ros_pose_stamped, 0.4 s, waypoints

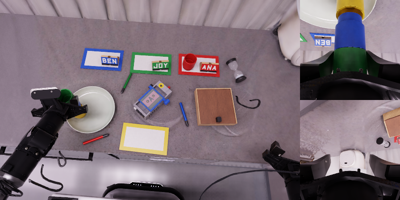R 223 -429 192, 67 -38 -64, 49 87 0, 84. L 368 264 147, 74 10 -67, -13 99 1, 54. Camera 152 -26 762, 35 1 -94, 5 -100 1
right_pose: {position: {x: 0.2227, y: -0.4294, z: 0.1922}, orientation: {x: 0.230, y: 0.875, z: -0.111, w: 0.411}}
right_gripper: {position: 0.0843}
left_pose: {position: {x: 0.3682, y: 0.2641, z: 0.1468}, orientation: {x: -0.059, y: 0.912, z: 0.031, w: 0.405}}
left_gripper: {position: 0.0537}

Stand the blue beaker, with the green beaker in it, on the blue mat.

right_pose: {position: {x: 0.2234, y: -0.4288, z: 0.1918}, orientation: {x: 0.230, y: 0.875, z: -0.111, w: 0.411}}
right_gripper: {position: 0.0855}
left_pose: {position: {x: 0.3696, y: 0.2636, z: 0.1587}, orientation: {x: -0.056, y: 0.907, z: 0.028, w: 0.417}}
left_gripper: {position: 0.0128}
